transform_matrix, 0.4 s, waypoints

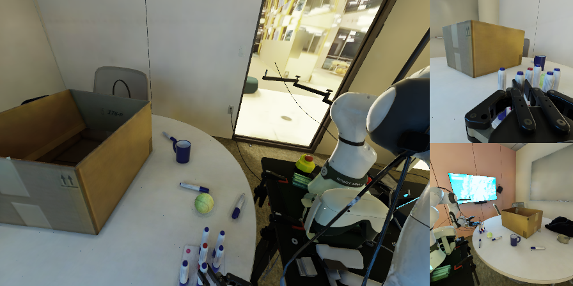R 427 357 104, 73 -68 2, -69 -73 1, 17. Camera 445 532 553, 4 -85 -53, -98 -13 14
matrix: -0.012 -0.685 0.728 0.427 0.023 -0.728 -0.685 0.357 1.000 0.009 0.024 0.104; gripper: 0.017

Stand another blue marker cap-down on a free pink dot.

matrix: -0.012 -0.683 0.731 0.428 0.018 -0.731 -0.682 0.359 1.000 0.005 0.022 0.103; gripper: 0.042
